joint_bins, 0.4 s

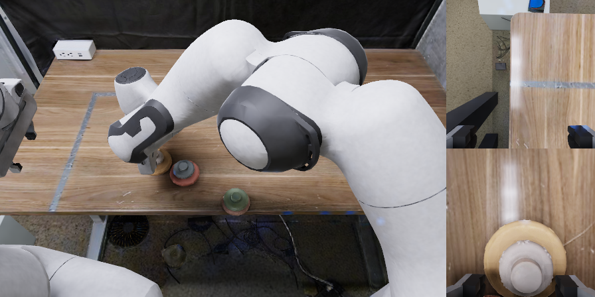R joints 48 46 -1 -96 0 140 2, 458 240 52, -1 -2 -100, 100 -1 -1, 57. L joints -14 -17 51 -151 20 139 -25, 342 487 224, 0 0 -100, 100 0 0, 77. Camera -98 54 781, 62 -1 -79, -2 -100 0

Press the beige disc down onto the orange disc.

128 128 128 128 128 128 128 189 128 128 128 128 128 128 128 255
